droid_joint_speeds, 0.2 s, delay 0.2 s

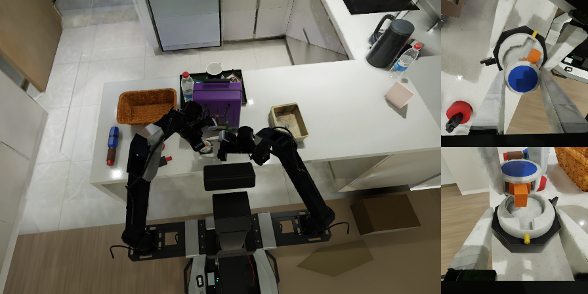R joints 35 142 -52 -77 43 -11, 348 68 120, 18 97 -16, 98 -19 -1, 68. L joints -33 124 -102 53 -9 34, 343 83 170, 8 -29 -95, -93 -37 3, 36. Camera -141 27 1065, 46 -3 -89, -10 -100 -2

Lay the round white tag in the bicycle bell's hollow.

[0.00, 0.00, 0.00, 0.00, 0.00, 0.00, 0.73, 0.00, 0.07, -0.04, -0.04, 0.01, 0.14, 1.00]
